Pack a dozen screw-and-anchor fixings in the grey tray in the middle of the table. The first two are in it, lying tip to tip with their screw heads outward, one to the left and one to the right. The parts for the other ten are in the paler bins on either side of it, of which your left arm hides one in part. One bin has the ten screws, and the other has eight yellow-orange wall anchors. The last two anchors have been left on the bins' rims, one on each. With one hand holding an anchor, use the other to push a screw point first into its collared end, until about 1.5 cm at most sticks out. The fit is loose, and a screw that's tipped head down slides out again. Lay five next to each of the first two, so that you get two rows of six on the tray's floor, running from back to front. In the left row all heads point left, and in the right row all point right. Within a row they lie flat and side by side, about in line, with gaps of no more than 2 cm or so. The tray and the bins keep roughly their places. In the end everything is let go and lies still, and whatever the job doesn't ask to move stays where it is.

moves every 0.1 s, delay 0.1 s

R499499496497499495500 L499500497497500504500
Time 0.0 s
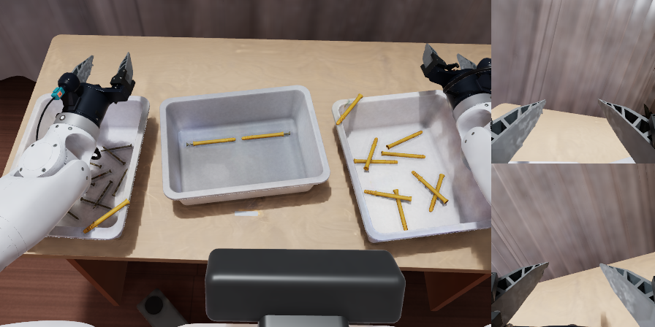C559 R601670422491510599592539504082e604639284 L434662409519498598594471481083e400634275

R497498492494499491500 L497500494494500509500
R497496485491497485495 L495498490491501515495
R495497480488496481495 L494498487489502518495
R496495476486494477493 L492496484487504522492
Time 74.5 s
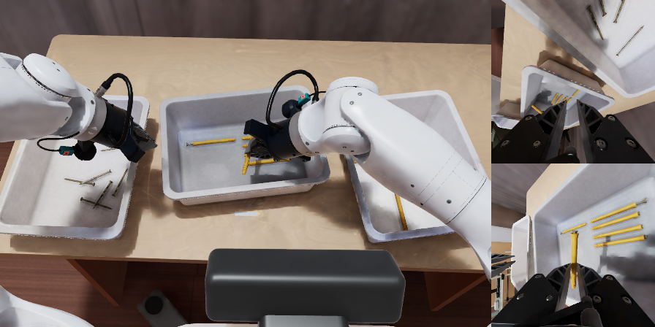C559 R500686368444580522580559490007e592639298 L455676368544586525446503584015e415562300

R507514506485531486494 L445522493500528524500
R503513501485530486494 L446523493498529523500
R502513502484530487494 L447525493496529522500
R503512503482530488494e468486525 L454525494495526518500
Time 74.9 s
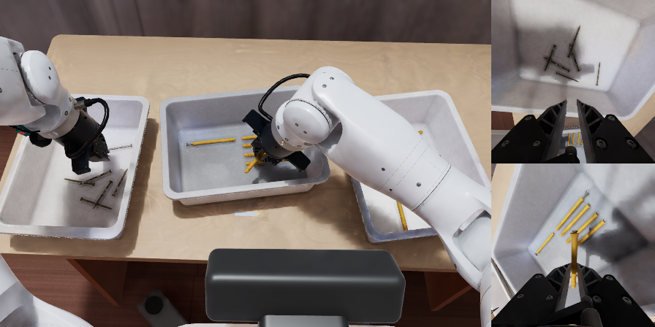C559 R505693370472594519572534440007e581639304 L432685366519597511488491599015e422563307

R503512503481530490494e468480526 L461524494494523515500
R507510506482530491494 L473520496495518511500
R506511505481531494494 L482517497496513507500
R503513503483527498494 L492510499498507503500
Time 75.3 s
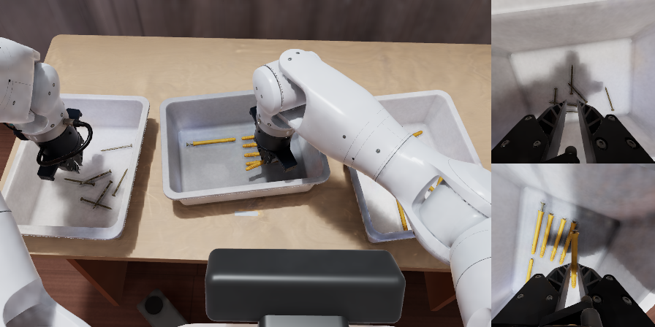C559 R509699371490600500539504408007e569634312 L418694363502600501520499598015e428569313

R502513503487523500494e480487510 L497503500
R500516501492513500494e489490507
R504517504498504498494
R500512500 L501499502
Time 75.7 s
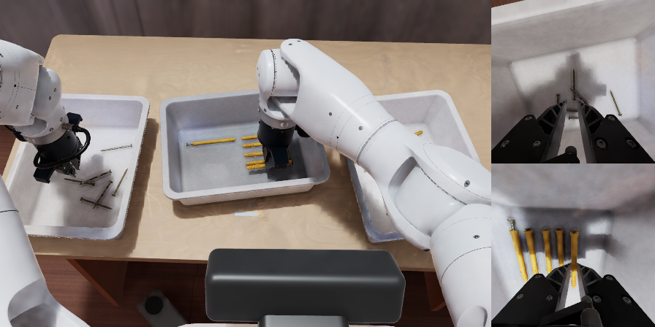C559 R510704371489599487513488402007e561631316 L416696363500600499524501597015e429571315

R498507498 L501499502
R498504498500500501514
R499502498500500501507
R499501498
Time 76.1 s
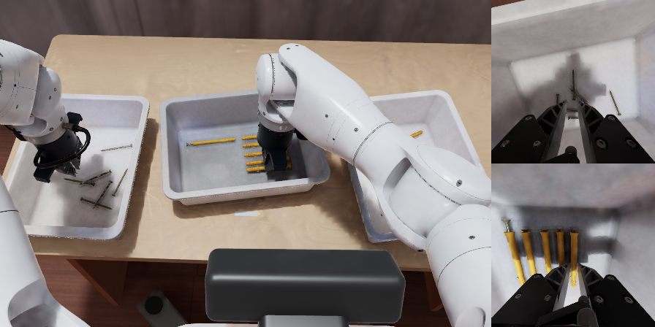C559 R510707372489599487513489401012e560631316 L416696363500600500524500597015e429571315

hold
hold
hold
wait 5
R501490500
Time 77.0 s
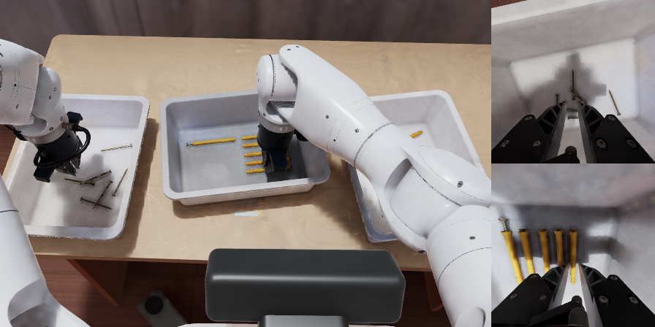C559 R510708371489599487513488401014e561631315 L416696363500600500524500597015e429571315

R501480500
R508466500502492500500
R514457499504484501500
R530455496506477501500
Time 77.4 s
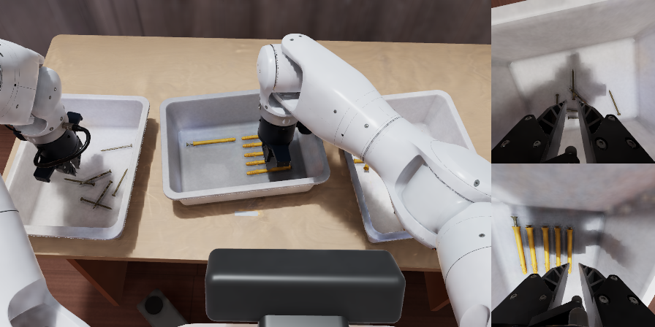C559 R510699369489598486521489403014e566628316 L416696363500600500524500597015e429571315

R546457493507472500500
R559466490507471499500
R563474487507472499500
R565483484506472499500
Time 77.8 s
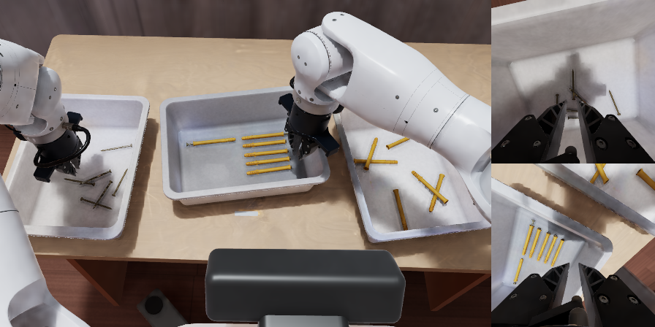C559 R526684364491599490559497419014e586617314 L416696363500600500524500597015e429571315

R565489483506472499500
R565498482505472499505
R565504481504472499505
R564513480503472498500
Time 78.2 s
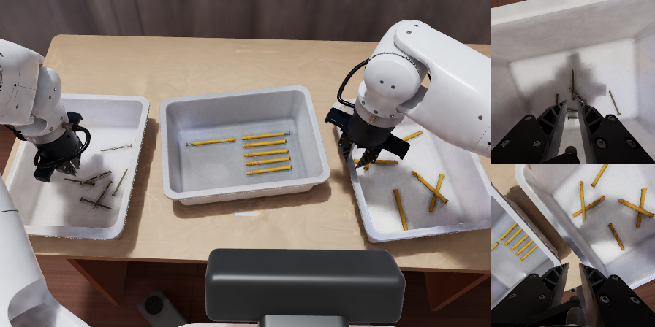C559 R551680357495600495588502453016e606612301 L416696363500600500524500597015e429571315

R562520480503472498500e533486461
R551526481502476498500e524488468
R543527486502480497500
R526524491502484498500
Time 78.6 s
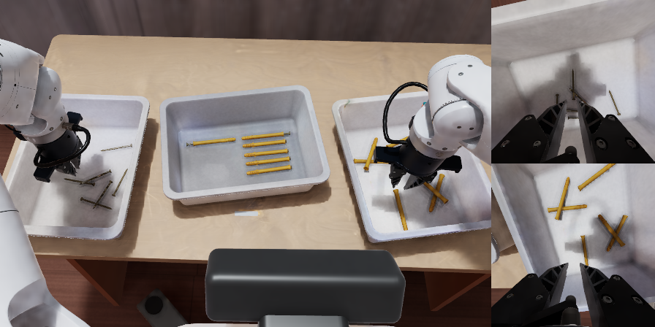C559 R572689350498600499600502491018e617609288 L416696363500600500524500597015e429571315

R516523490500489499500
R507513494499494499500
R504505497
hold
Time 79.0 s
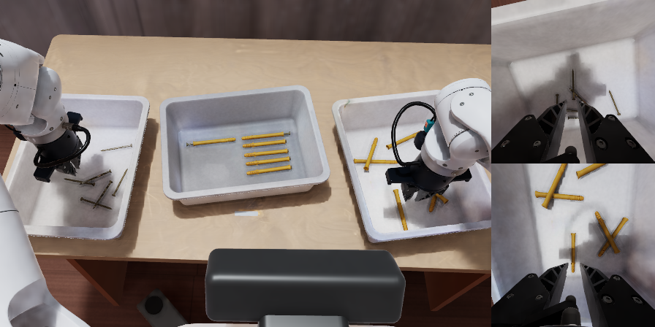C559 R578695347500600500600500505018e619610284 L416696363500600500524500597015e429571315

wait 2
R499509500 L501510501500499500500
R498519500 L501519502500497500500
R498524498 L501525499
R498524497 L501526499
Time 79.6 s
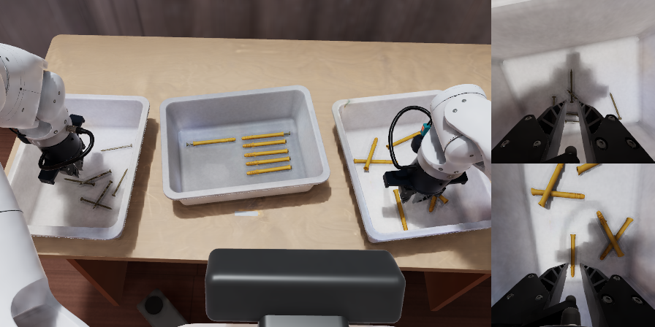C559 R577700348500600500600500505018e618612284 L416700364500600500522500598015e429574316

R499519498 L501520499
R499514498 L501515498
R500509499e499496504 L500510499
R500507499e499493505 L500508499
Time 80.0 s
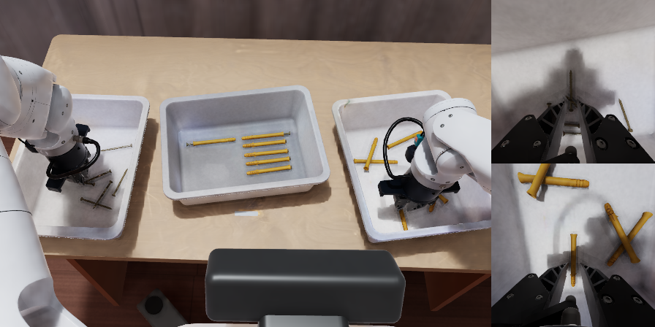C559 R577707347500600499600500505018e617614286 L417707364500600500522500598015e429580318

R502501503501500500482 L500504500500499501484
R501499503501500500482 L500502499500499500484
R501499502501500500494 L501501499499500500495
R501499501500500500494 L501501498
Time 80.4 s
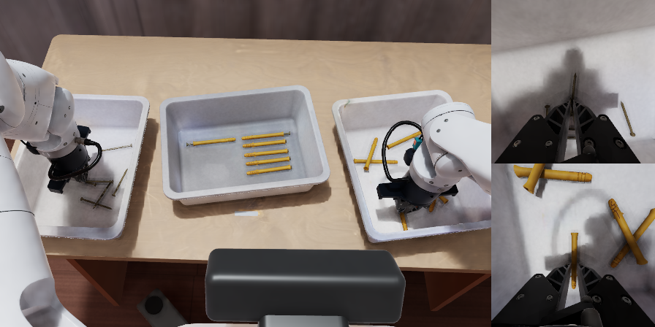C559 R577708347499600500600501505007e617613287 L416708364499600500521500598004e430581318

R501499501500500499494
hold
hold
hold
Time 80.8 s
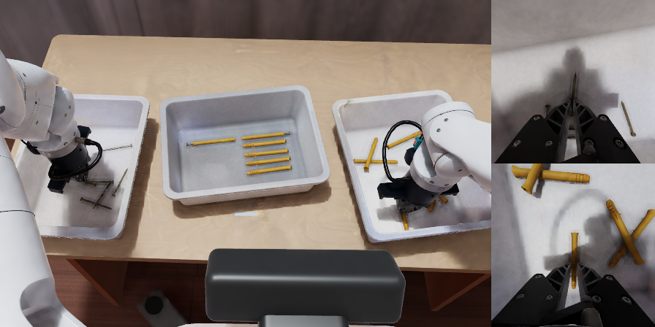C559 R577708347500600500600500505007e617612287 L416708364499600500521500598004e430581318

R500493500 L500493499
R500485500 L500486499
R501475501 L499474502
R501468502 L498468501
R502479503 L498478502
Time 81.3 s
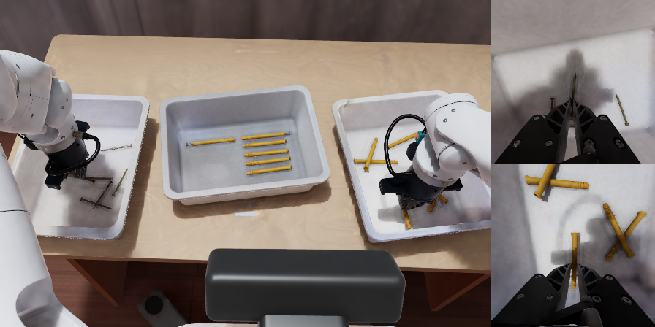C559 R576701346500600499600500505007e618610286 L417702364500600499521501598004e430577317

R502492503 L498492501
L498499499
L497499499
L497499500
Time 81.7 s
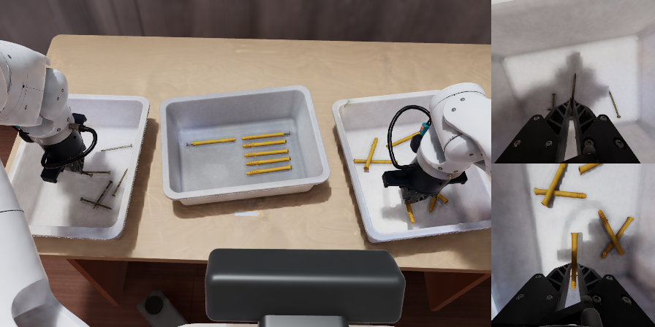C559 R577698347500600500600500505007e618609285 L417698364500600499521501598004e429573316

hold
hold
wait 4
R496491501502499503494 L508493503502495497497
R491483502504499506494 L516486506503490494497
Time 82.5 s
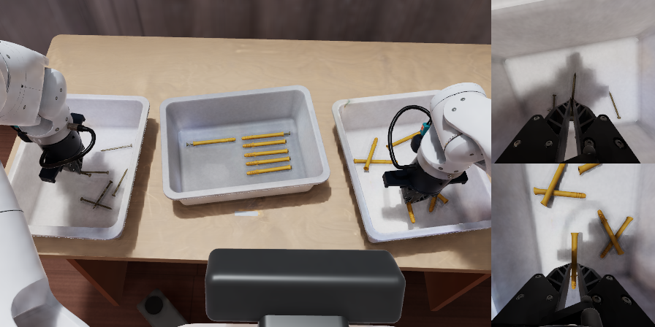C559 R576697347499600500600501506007e619608285 L417698364500600500520500598004e429572315

R481474506506498509494 L529479511504483490497
R473469507507498512494 L539474515505478487497
R460469510509497514494 L548470519505475483497
R452471511511497515494 L553468521504473481497
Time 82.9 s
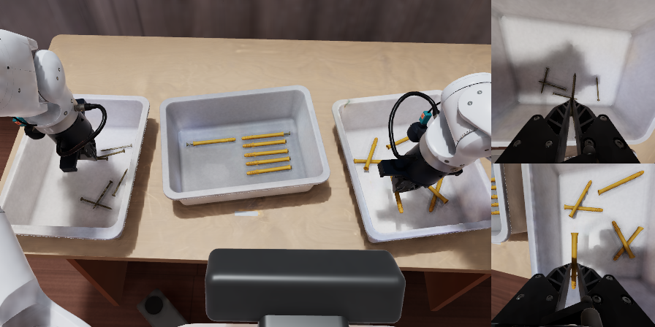C559 R567687349484598508598515509007e621606281 L429689369514599507492494599004e426567311

R444477511511496516494 L555467521502473479497
R443483510511496516494 L557468521501473478497
R441488509511496516494 L556469522499473477497
R439490509511495516494e493507512 L557470521497475477497
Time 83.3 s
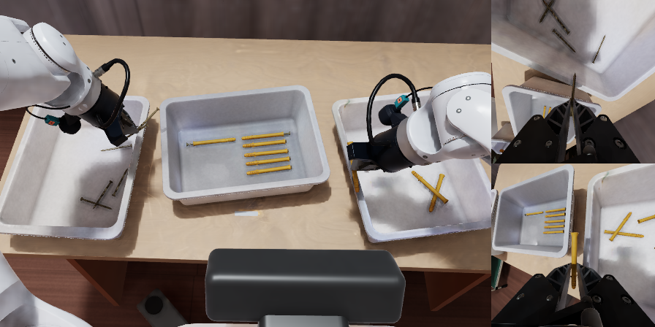C559 R547678355465591522593532517007e621607281 L448678376535592519455499589004e421564307

R438494508510495516494e490511516 L557471521496476476497
R438495509511496516494 L558472519494477475497
R437498508511496516494 L557475519492479474497
R437501507510496515494 L557476519492480474497
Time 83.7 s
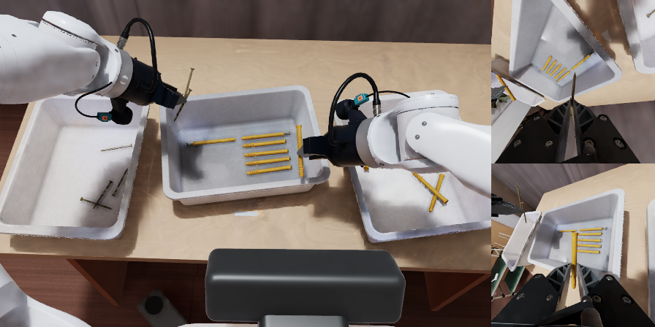C559 R520673361441572536581550531007e616612288 L475664386559575531428530563004e418567306

R446507507508497512494 L549485516492484478497
R454512506505498509494 L544492511492489481497
R468515506502499504494 L530506503495494490497
R477515506 L519515495
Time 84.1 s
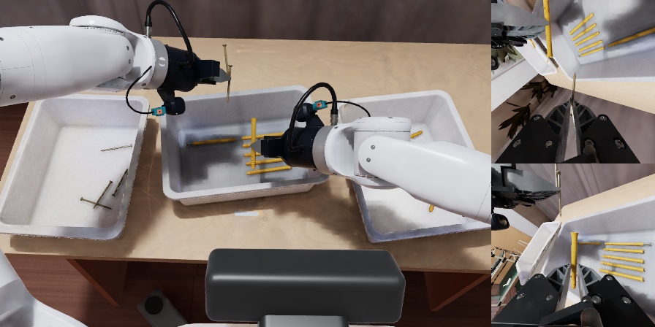C559 R502674365431559542572557539007e609620294 L492657392571560538429556543004e419573310

R488509504 L509513492
R494504500 L505507493
R498501499 L502503495
L501503495
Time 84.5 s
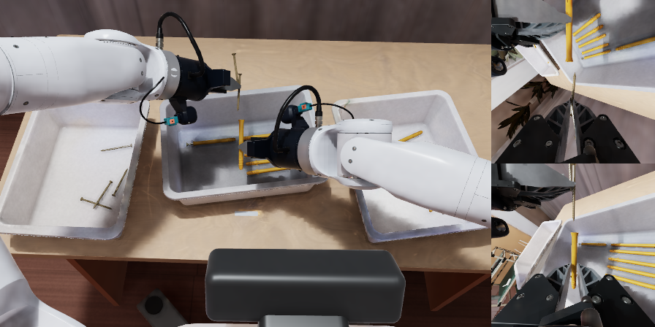C559 R496678367430558542572558540007e605623298 L496661391571559538430558541004e420575311

L501502497
hold
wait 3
L501500500498499499497
L501500500496498498497
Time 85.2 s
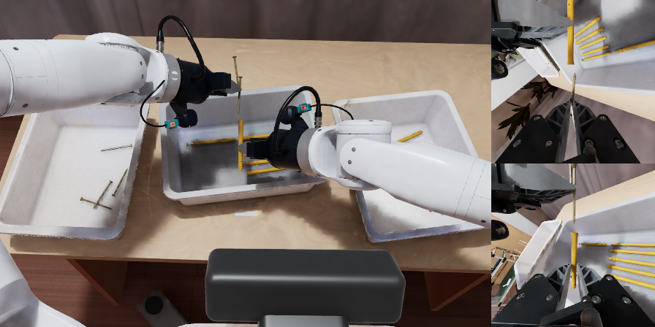C559 R496678367430558542571558540007e605623298 L496662390571559538430559540004e420575311

L501500500496497498497
L502499500496497498497
L502499499497498498497
hold
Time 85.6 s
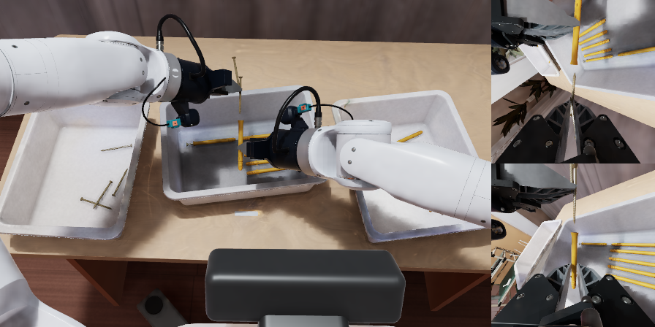C559 R496678367430558542571558540007e605623298 L497662390571559538430562535004e420575311

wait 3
L500501499
L499503497
L499503496
L500503496
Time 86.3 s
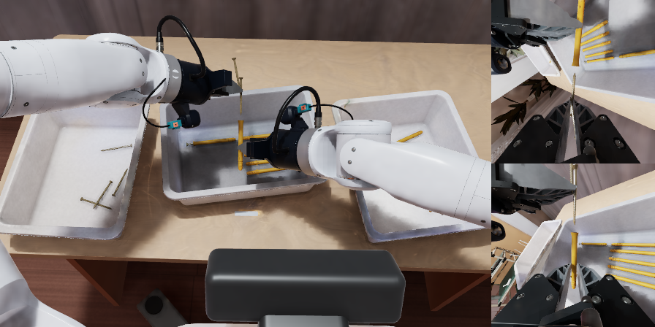C559 R496678367430558542571558540007e605623298 L497662389572559537431563534004e420575311

L499503497
L499503497
L499503498
L499503498
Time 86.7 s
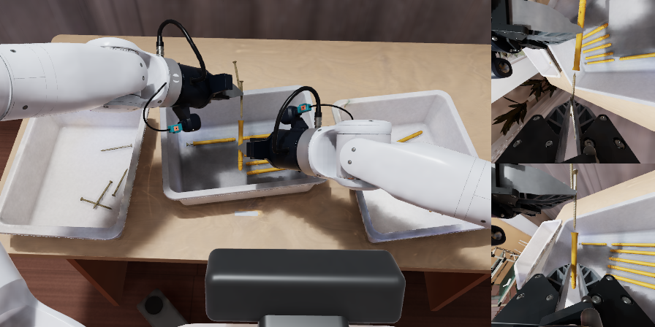C559 R496678367430558542571558540007e605623298 L497663388572559537431564534004e419575311

L499503497
L499503497
L499503497
L499503496
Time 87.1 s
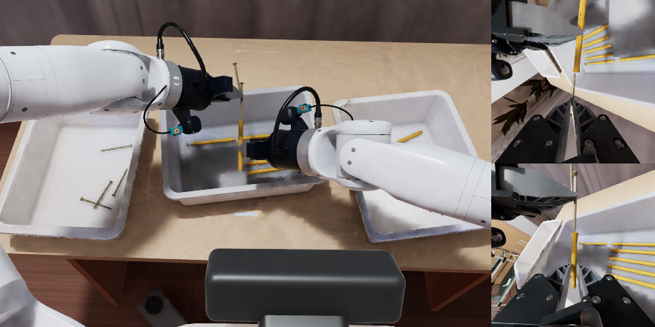C559 R496678367430558542571558540007e605623298 L497663387572558538431563534004e419576311

L499503496
L499503497
L499503497
L499503497
L499503497
L500503497
L500503498
L500502498
L499501502
L498499504
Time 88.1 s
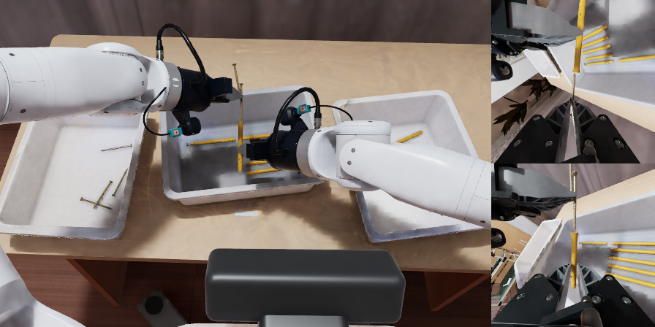C559 R496678366430558541571558540007e605623298 L497664387572558538431563534004e419576310

L498498506
L499497507
L500497506
L500497504
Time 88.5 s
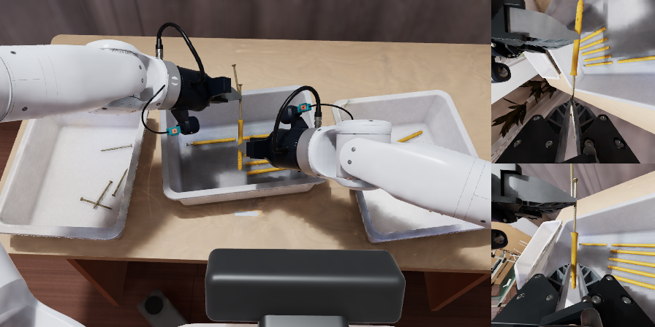C559 R496678367430558542571558540007e605623298 L497664387572559536430563534004e419576311

L500498502
L500498501
L500499501
L500498501
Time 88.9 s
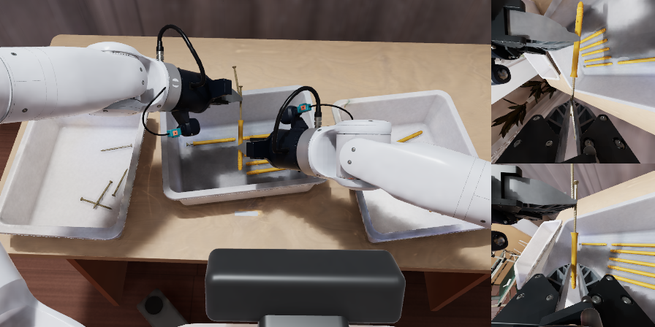C559 R496678367430558542571558540007e605623298 L497665386572559536430563534004e419576311

L500498500
L500498501
L499497504
L499496505
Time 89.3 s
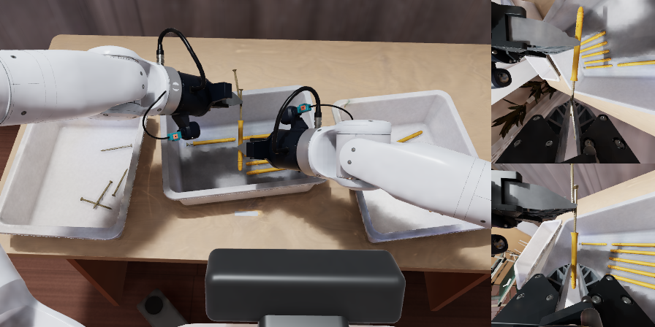C559 R496678367430558542571558540007e605623298 L497665385572559537430563534004e419576311

L500496504
L500496504
L499496504
L500497504
L500498503
L500498502
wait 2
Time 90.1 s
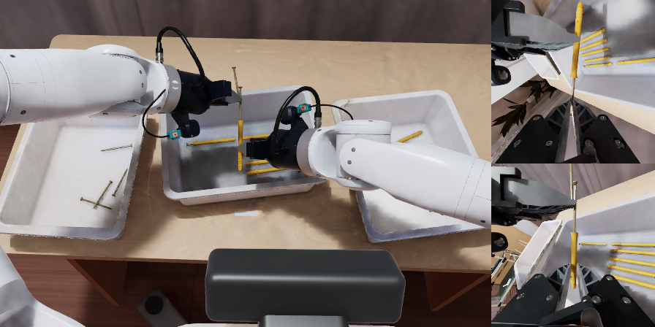C559 R496678367430558542571558540007e605623298 L497665386572559537430563534004e418576310

L501501498
L502502495
L502504492
L501505490
L501507487
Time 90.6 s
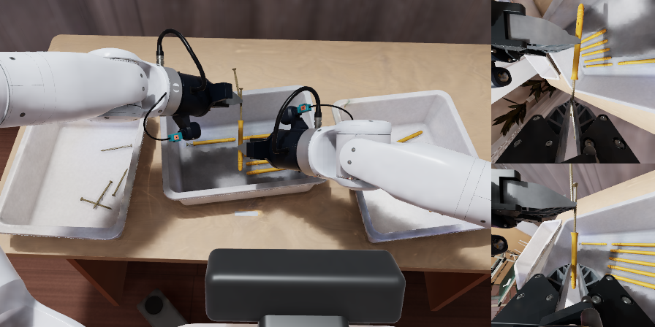C559 R496678367430558542571558540007e605623298 L497665385571559538430563534004e418576310

L501508487
L502508487
L502507488
L502506489
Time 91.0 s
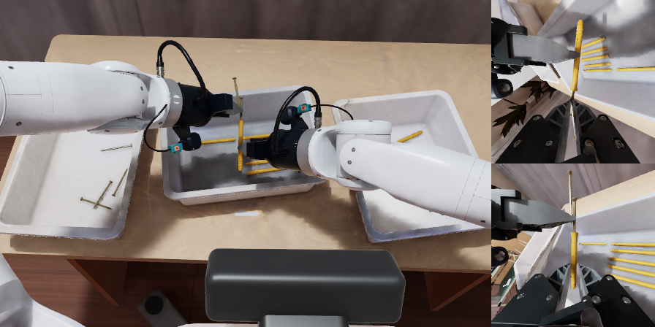C559 R496678367430558542571558540007e605623298 L497668381571559539430563534004e417576309

L502505490
L502504493499500500514
L502503494499500500514
L501502497500500499510
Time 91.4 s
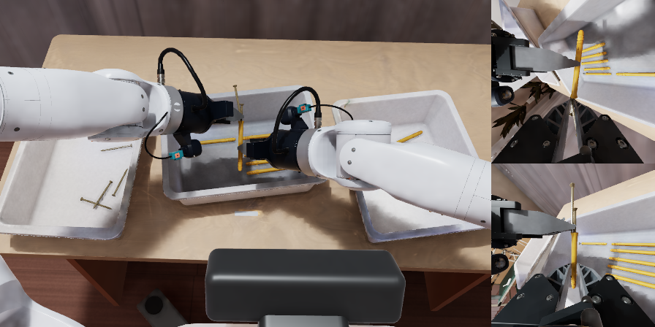C559 R496678367430558542571558540007e605623298 L497669379571559538430563534011e416576309

L500501498
L500502498
L500501498
L500501498
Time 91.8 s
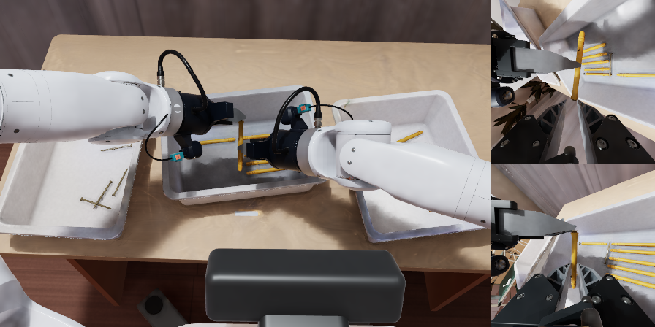C559 R496678367430558542571558540007e605623298 L497669379572558539430563533016e416577309

hold
hold
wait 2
L492494496
L484488491
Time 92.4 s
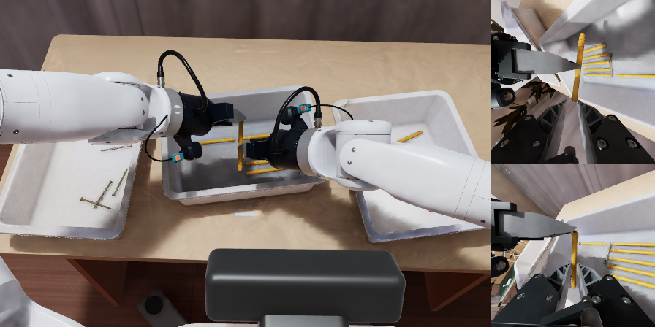C559 R496678367430558542571558540007e605623298 L497669378572558538430564534016e415576308

L477486493491494499500
L475489494483488498500
R501496500494503500494 L477494500478481497500
R502491500488507499494 L480501502473477497500
